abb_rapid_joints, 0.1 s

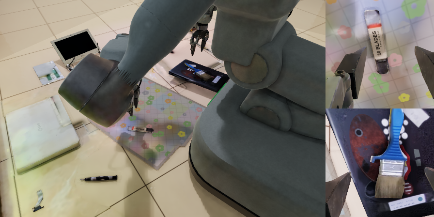R joints -11 19 -65 114 132 -24 49, 279 -269 182, 1 9 -100, -15 -98 -9, 77. L joints 37 -43 35 -101 -127 18 -71, 317 194 112, 1 0 -100, 33 -94 1, 49. Camera -158 628 775, 41 -56 -72, -81 -59 0
T_ROB_R: MoveAbsJ [-10.8,19.1,-64.8,114.0,131.9,-24.0,49.1], vmax, fine, tool0;
T_ROB_R: g_MoveTo 77.2;
T_ROB_L: MoveAbsJ [36.5,-42.7,35.4,-100.7,-127.4,18.1,-70.8], vmax, fine, tool0;
T_ROB_L: g_MoveTo 49.4;

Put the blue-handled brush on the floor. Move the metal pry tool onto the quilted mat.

T_ROB_R: MoveAbsJ [-16.6,21.3,-67.7,110.2,127.8,-17.6,43.1], vmax, fine, tool0;
T_ROB_R: g_MoveTo 75.3;
T_ROB_L: MoveAbsJ [40.3,-43.7,36.7,-97.4,-125.4,12.0,-66.7], vmax, fine, tool0;
T_ROB_L: g_MoveTo 47.4;
